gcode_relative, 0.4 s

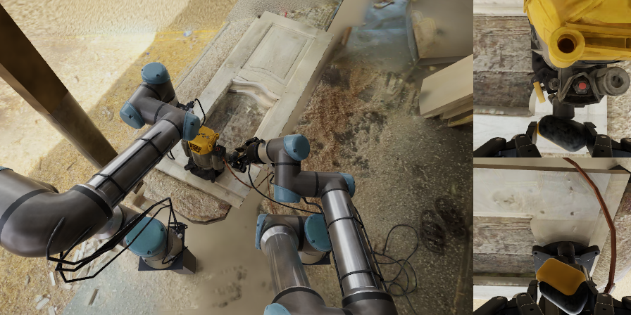R 287 -7 189, 31 57 -76, -88 47 -1, 58. L 401 207 186, -3 -5 -100, -88 47 0, 57. Camera -176 13 1084, 46 -3 -89, -3 -100 1

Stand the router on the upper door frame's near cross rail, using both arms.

T1 G91 G1 X-0.3 Y0.4 Z-3.6 A0.0 B0.0 C0.0 S17.2
T2 G91 G1 X-0.3 Y0.4 Z-3.5 A0.0 B0.0 C0.0 S16.7
